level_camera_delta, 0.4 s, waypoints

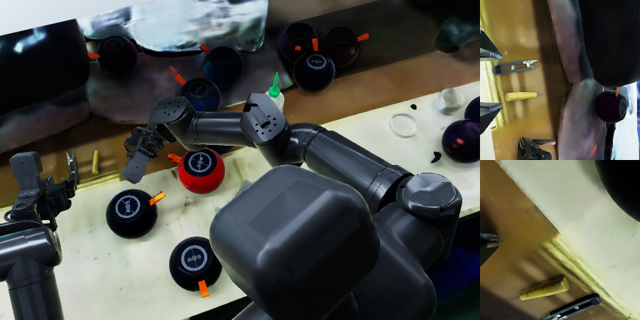R -314 997 592, -53 83 17, -79 -55 26, 1. L -438 871 443, -11 61 78, 99 0 13, 45. Camera 1020, 0 87 50, 100 0 0

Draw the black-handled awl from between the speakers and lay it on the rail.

R501503498500500500499 L500500500500500500501
